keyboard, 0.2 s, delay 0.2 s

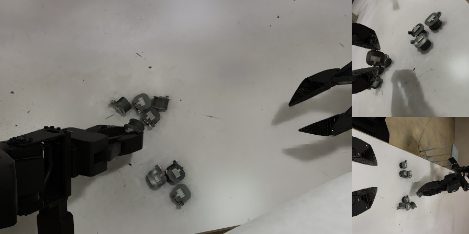R 203 680 227, -78 58 -22, -28 0 96, 41. L -82 755 220, 46 77 43, -88 36 30, 32. Camera 827, 0 95 31, 100 0 0

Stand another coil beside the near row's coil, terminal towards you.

R> x1 L> d14 s27 k18 q11 l2 x11
